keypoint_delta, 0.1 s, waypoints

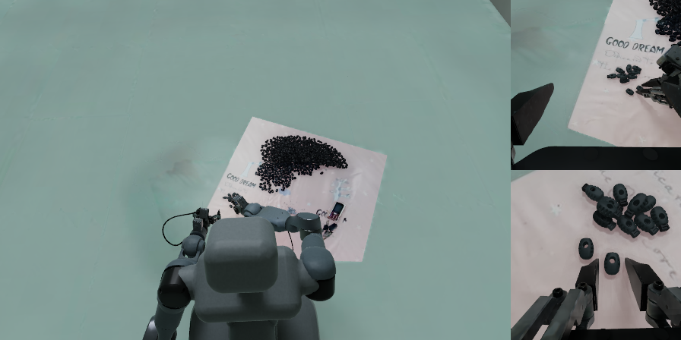R -155 1583 586, -39 82 43, 74 0 67, 28. L -275 1367 489, 8 59 80, 99 1 -11, 101. Camera 1595, -2 88 47, 100 2 0

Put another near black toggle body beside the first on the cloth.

R500490500497500497503500503
